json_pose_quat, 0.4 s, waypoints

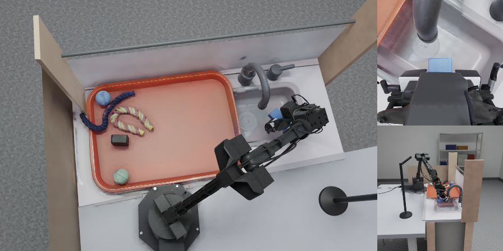R 238 -309 111, 28 20 -94, 60 -80 1, 28. Camera 0 1 947, 26 -7 -96, -7 -100 5
{"arm": {"position": [0.238, -0.309, 0.111], "rotation": [0.052, -0.933, -0.314, -0.170], "gripper": 0.028}}

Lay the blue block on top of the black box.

{"arm": {"position": [0.175, -0.177, 0.132], "rotation": [0.072, -0.879, -0.443, -0.159], "gripper": 0.000}}
